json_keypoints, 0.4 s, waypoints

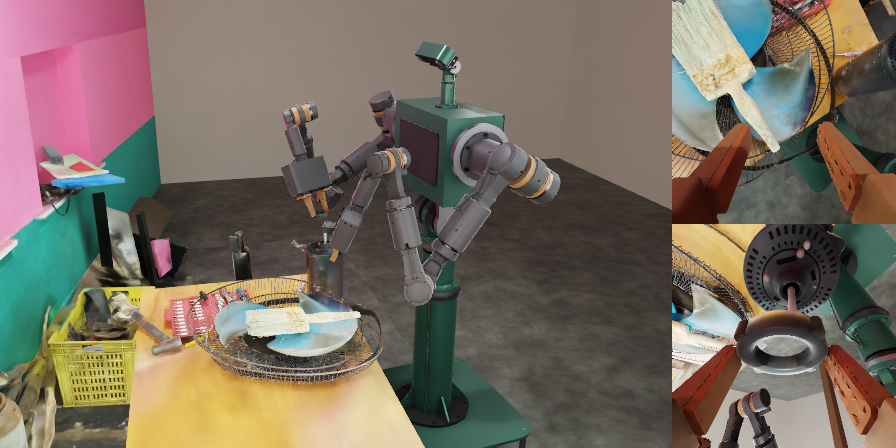R 356 -76 279, -20 39 -90, -88 -48 -1, 46. L 409 217 269, 21 -40 -89, -59 -78 21, 36. Camera 942 1678 911, -32 -88 -34, -94 34 0
{"right": {"points": [380.5, -123.2, 387.1, 385.1, -60.1, 279.8, 327.1, -91.7, 279.1]}, "left": {"points": [384.2, 265.4, 376.6, 392.5, 195.6, 275.4, 425.5, 239.2, 263.5]}}

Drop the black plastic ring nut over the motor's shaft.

{"right": {"points": [363.0, -111.3, 378.5, 361.0, -52.9, 271.2, 319.9, -73.1, 270.8]}, "left": {"points": [384.2, 265.5, 376.7, 392.5, 195.8, 275.4, 425.4, 239.1, 263.6]}}
